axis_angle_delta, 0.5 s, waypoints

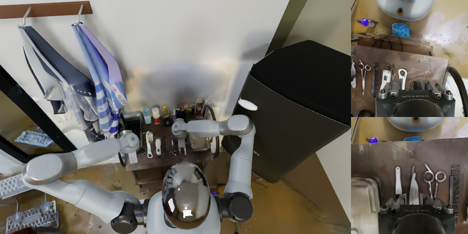R 481 -32 19, 12 -1 -99, -1 100 -1, 32. L 362 215 163, 21 -7 -98, -18 98 -11, 42. Camera -140 37 1277, 57 -3 -82, -6 -100 0

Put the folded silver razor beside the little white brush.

right position: -3.3 -2.5 9.6; rotation: -0.66 -0.75 0.06 4.4; gripper: 3.3
left position: 0.0 0.0 0.0; rotation: -0.93 -0.36 0.07 0.1; gripper: 4.2
